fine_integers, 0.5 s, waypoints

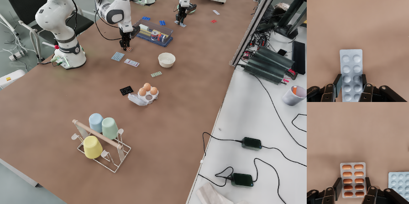R 224 -231 12, 0 0 -100, 9 -100 0, 48. L 442 308 13, 0 0 -100, -30 -96 0, 40. Camera 884 -1138 848, -24 54 -81, 89 46 4
22392,-23061,1197,-31338,-1422,35,4761,44224,30761,1260,31055,-4690,-73,3993

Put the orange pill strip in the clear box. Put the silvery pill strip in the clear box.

22293,-23235,1143,-31325,-1421,-4,801,44206,30768,1276,31057,-4681,-58,40
